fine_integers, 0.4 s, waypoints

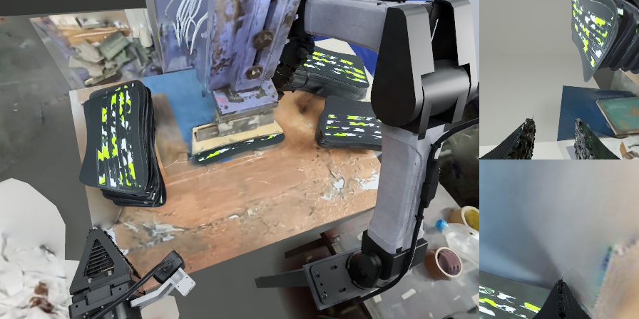R 407 -226 15, -9 33 -94, 11 -93 -34, 0. L 154 110 150, 99 9 -11, -11 -2 -99, 30. Camera 60 2 574, 36 -24 -90, -28 -95 14
40692,-22587,1517,-27903,-1797,981,0,15356,10985,15031,-13385,12112,-10933,2951

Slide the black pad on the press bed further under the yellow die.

40855,-22445,1507,-27859,-1846,637,0,15351,10984,15007,-13393,12103,-10926,2986
